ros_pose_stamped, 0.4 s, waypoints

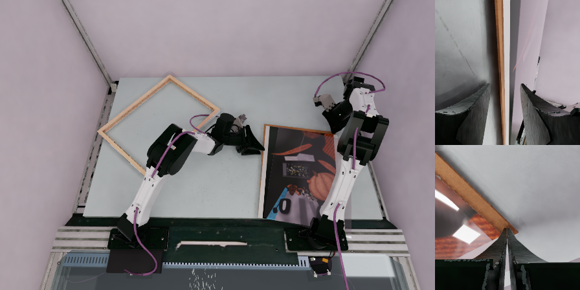R 445 -458 18, 12 19 -97, 70 -71 -6, 0. L 355 -140 24, 11 -92 -37, -5 -38 93, 33. Camera -156 -8 970, 49 4 -87, 1 -100 -4
right_pose: {position: {x: 0.4453, y: -0.4577, z: 0.0182}, orientation: {x: -0.921, y: -0.373, z: -0.093, w: 0.068}}
right_gripper: {position: 0.0000}
left_pose: {position: {x: 0.3547, y: -0.1403, z: 0.0244}, orientation: {x: 0.828, y: 0.011, z: 0.057, w: 0.558}}
left_gripper: {position: 0.0334}

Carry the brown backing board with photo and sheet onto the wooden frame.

right_pose: {position: {x: 0.4315, y: -0.4524, z: -0.0078}, orientation: {x: -0.922, y: -0.371, z: -0.067, w: 0.089}}
left_pose: {position: {x: 0.3475, y: -0.1691, z: 0.0216}, orientation: {x: 0.832, y: 0.015, z: 0.056, w: 0.551}}
left_gripper: {position: 0.0345}
